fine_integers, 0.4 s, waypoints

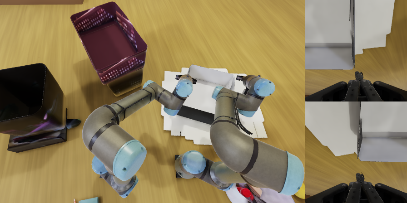R 489 -604 298, 70 -23 -67, 31 95 0, 0. L 497 -241 300, 72 -23 -65, 31 95 1, 0. Camera -110 -25 1092, 48 0 -88, 0 -100 0
48944,-60397,29773,3601,22885,-1594,0,49682,-24081,29985,3570,22615,-1543,0

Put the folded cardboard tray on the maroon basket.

48956,-60403,27170,3593,22867,-1593,3900,49481,-24366,27171,3568,22619,-1538,3900
